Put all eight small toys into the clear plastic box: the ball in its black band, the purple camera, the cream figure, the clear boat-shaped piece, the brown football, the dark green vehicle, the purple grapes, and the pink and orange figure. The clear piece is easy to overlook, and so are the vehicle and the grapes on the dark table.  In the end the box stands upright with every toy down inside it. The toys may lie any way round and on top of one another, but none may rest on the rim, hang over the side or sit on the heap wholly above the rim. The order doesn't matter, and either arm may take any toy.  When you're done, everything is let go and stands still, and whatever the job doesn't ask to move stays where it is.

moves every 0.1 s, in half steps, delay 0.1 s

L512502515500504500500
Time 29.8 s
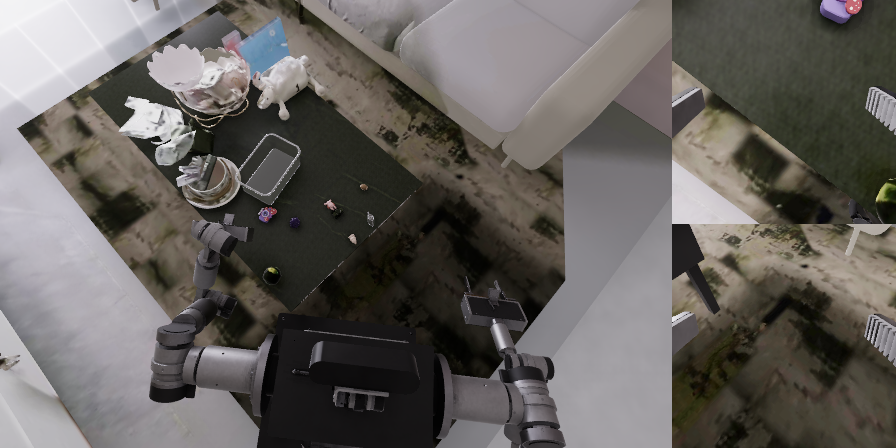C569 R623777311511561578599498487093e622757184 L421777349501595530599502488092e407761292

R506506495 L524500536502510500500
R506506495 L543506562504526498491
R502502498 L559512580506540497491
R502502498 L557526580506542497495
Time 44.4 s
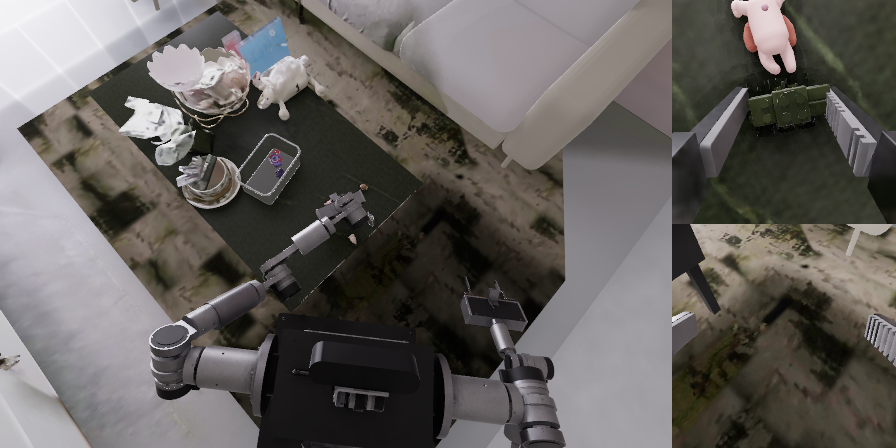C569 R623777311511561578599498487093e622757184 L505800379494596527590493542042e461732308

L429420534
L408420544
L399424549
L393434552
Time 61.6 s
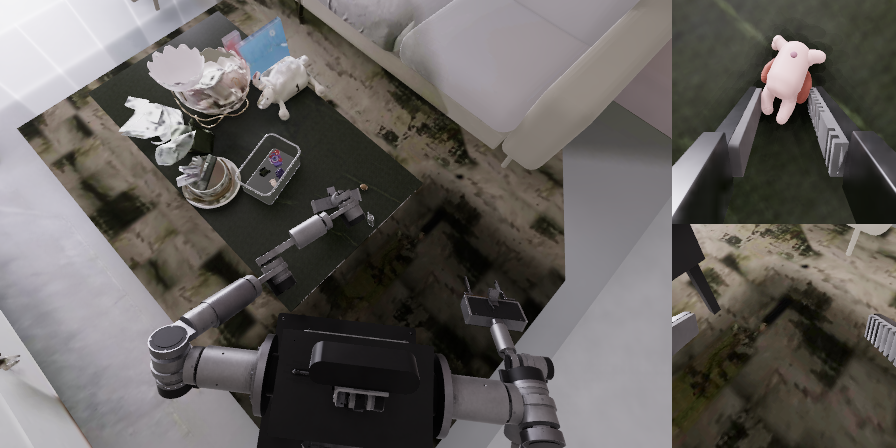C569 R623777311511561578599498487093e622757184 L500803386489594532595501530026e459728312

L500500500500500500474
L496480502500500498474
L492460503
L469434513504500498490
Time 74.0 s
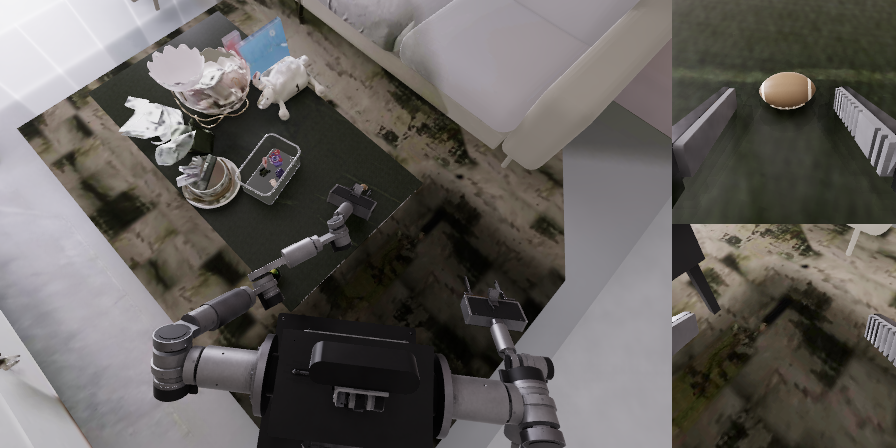C569 R623777311511561578599498487093e622757184 L532802404535564569589500455056e451745304

L507506509500500500460
L505502506500500500460
L500500502500500500460
L500500500500500500467
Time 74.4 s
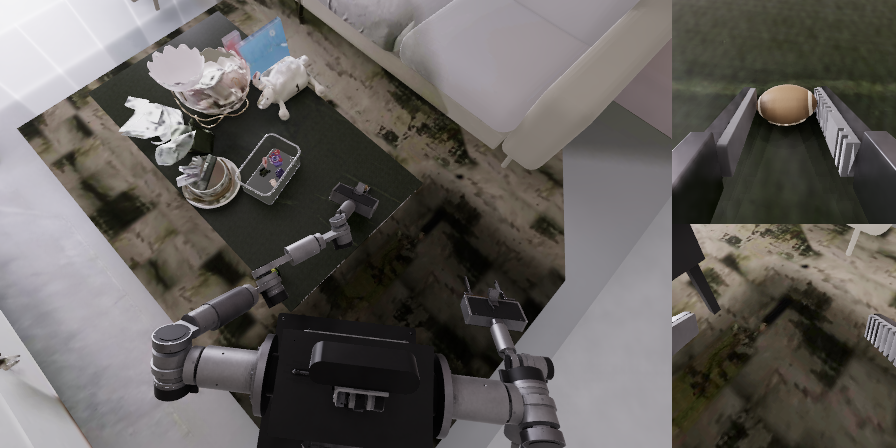C569 R623777311511561578599498487093e622757184 L534802406535564569589500455032e454742305

L498502500500498500470
L500500500500500500470
L500500500500500500470
hold
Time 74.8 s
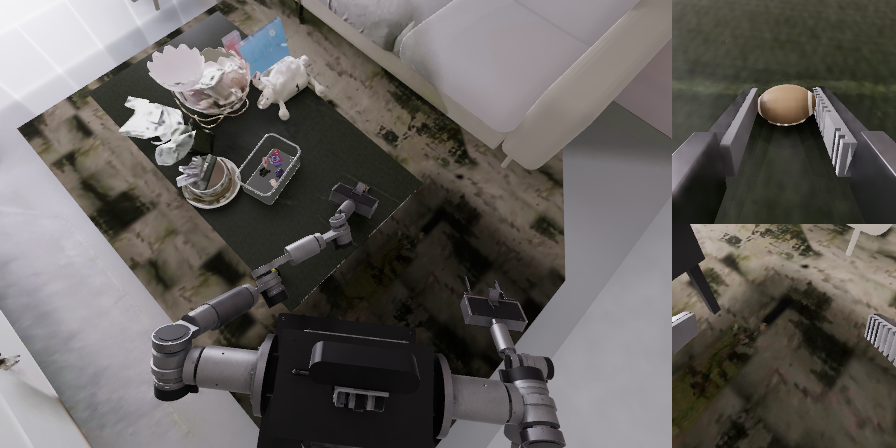C569 R623777311511561578599498487093e622757184 L533802406535564569589500455031e453742305

L486478500
L474456501496498502490
L438444501490496503490
L412430502490494503490
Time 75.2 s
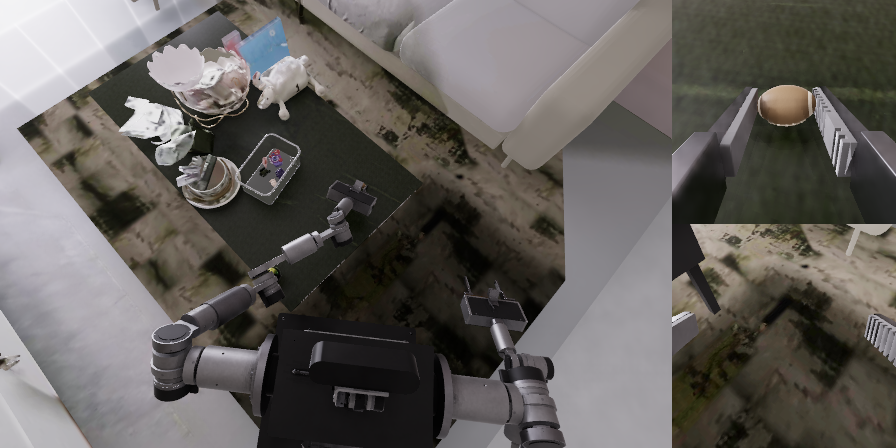C569 R623777311511561578599498487093e622757184 L529796406534566568590499456031e449743306

L388436502487492505490
L380438503483492506490
L374442504483490506490
L372446504483490508490
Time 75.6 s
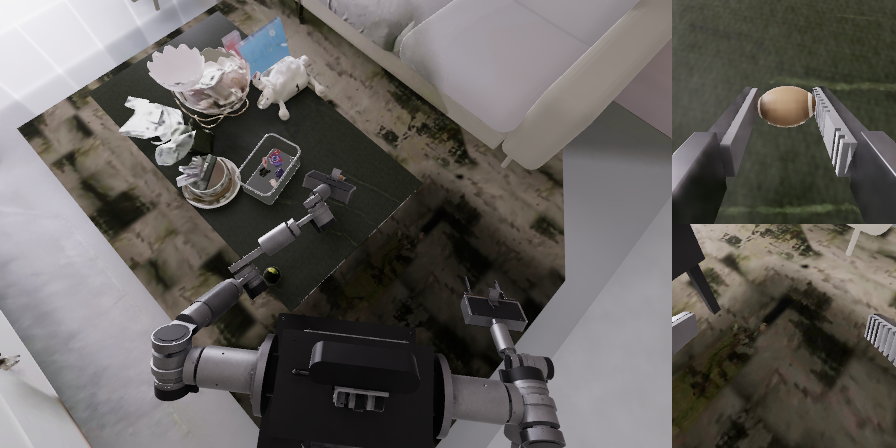C569 R623777311511561578599498487093e622757184 L506782406528574562592498461031e435744311

L368456504481490508490
L366460505479490506490
L364470505479488508490
L364478507481488508490
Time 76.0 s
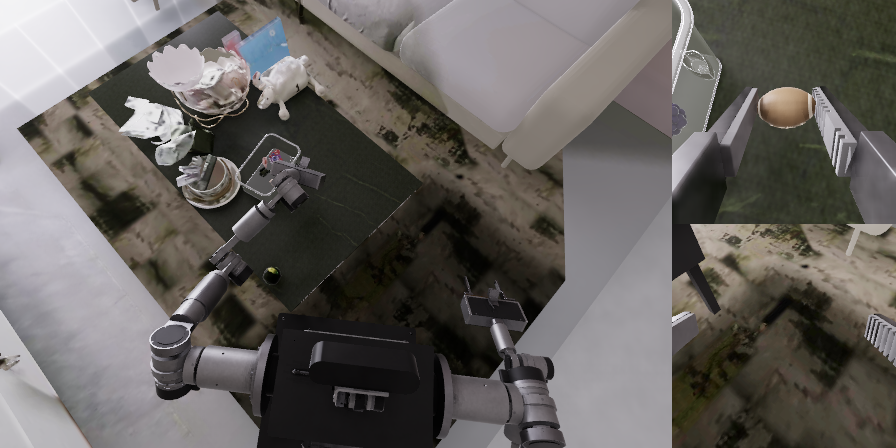C569 R623777311511561578599498487093e622757184 L478774406519584551595498468031e423738317

L360496507481490508490
L356512508481490508490
L368542508481490506490e458488503
L380564509483490506490e468494497
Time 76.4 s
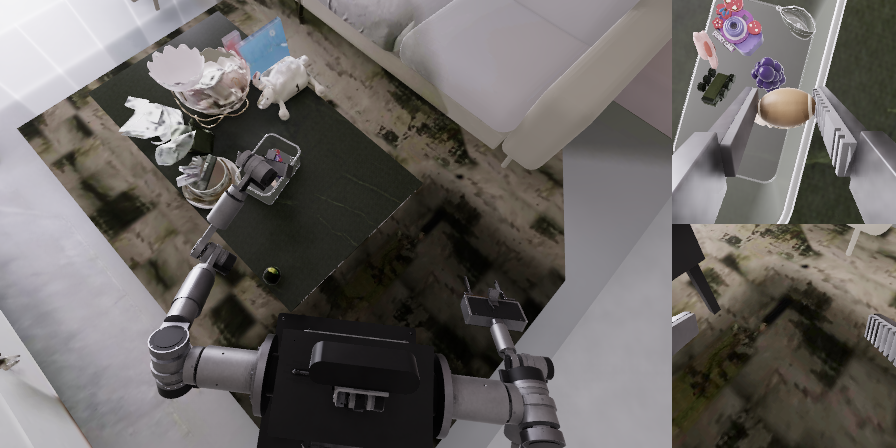C569 R623777311511561578599498487093e622757184 L449774408511591540597500475031e411732320

L410584508485492506490
L434596507489494505490
L462582506492494503490
L480566502494496503490
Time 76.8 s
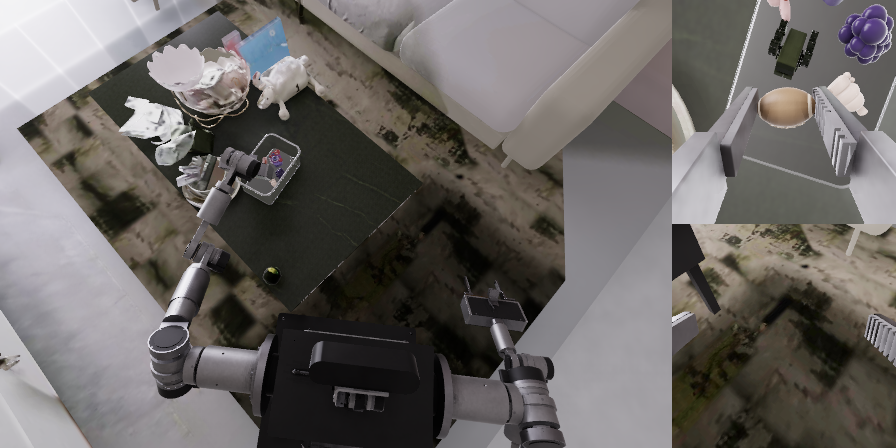C569 R623777311511561578599498487093e622757184 L431792409505595530598501480031e407732320

L490540503
L494522503498498500490
L498512500498498500514
L500506500500500500513
